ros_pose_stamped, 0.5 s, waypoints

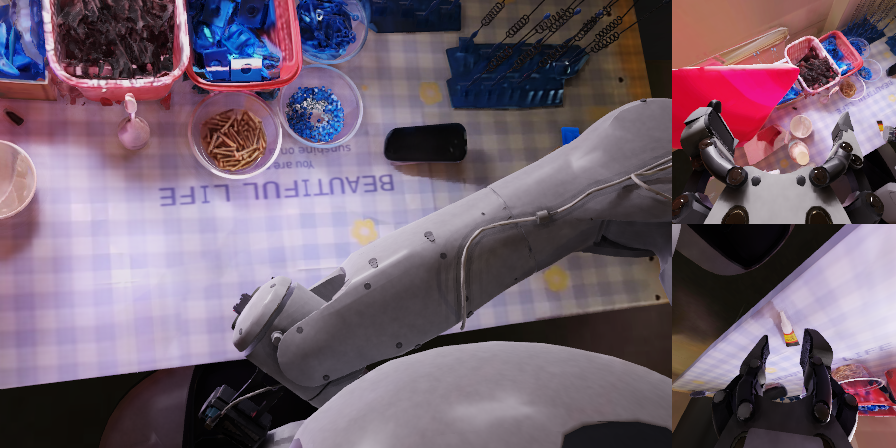R 162 74 40, 7 -4 -100, 57 82 1, 41. L 353 443 349, 76 -31 -57, -39 -92 -2, 121. Camera 141 202 846, 17 -25 -95, -3 -97 25
right_pose: {position: {x: 0.1616, y: 0.0739, z: 0.0404}, orientation: {x: 0.297, y: 0.954, z: -0.010, w: 0.042}}
right_gripper: {position: 0.0407}
left_pose: {position: {x: 0.3532, y: 0.4432, z: 0.3487}, orientation: {x: 0.867, y: -0.180, z: 0.458, w: 0.086}}
left_gripper: {position: 0.1206}

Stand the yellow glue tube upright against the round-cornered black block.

right_pose: {position: {x: 0.1668, y: 0.0717, z: 0.0090}, orientation: {x: 0.285, y: 0.958, z: -0.015, w: 0.041}}
right_gripper: {position: 0.0399}
